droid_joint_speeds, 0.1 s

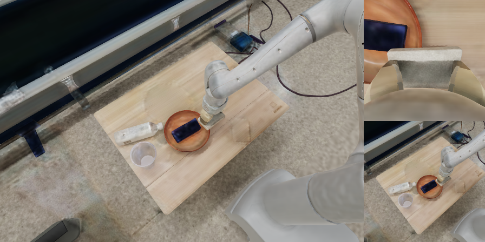R joints 2 43 53 98 -38 61 -112, 487 37 91, 1 0 -100, -1 -100 0, 88. Camera 241 413 900, 35 -29 -89, -64 -77 0

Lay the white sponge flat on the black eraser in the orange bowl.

[0.32, 0.11, -0.08, -0.25, -0.01, 0.15, 0.36, 0.48]
